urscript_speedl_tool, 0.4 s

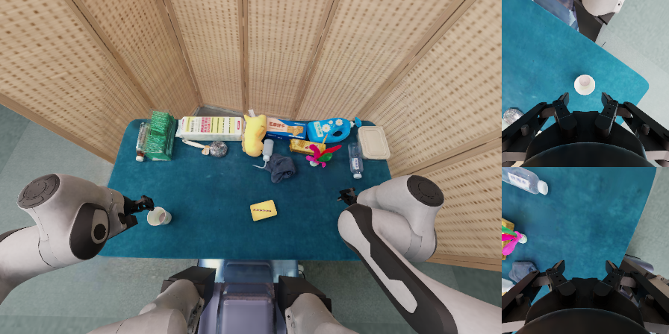R 354 681 90, 0 100 0, 25 0 -97, 85. L -387 650 80, 0 100 0, -86 0 -50, 68. Camera 853, 0 93 37, 100 0 0

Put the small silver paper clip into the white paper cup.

speedl(in_tool([0.000, 0.000, 0.000, 0.00, 0.00, 0.00]), a=5) # right
rq_move(0) # right
speedl(in_tool([0.000, -0.001, -0.001, 0.00, 0.00, -0.01]), a=5) # left
rq_move(0) # left
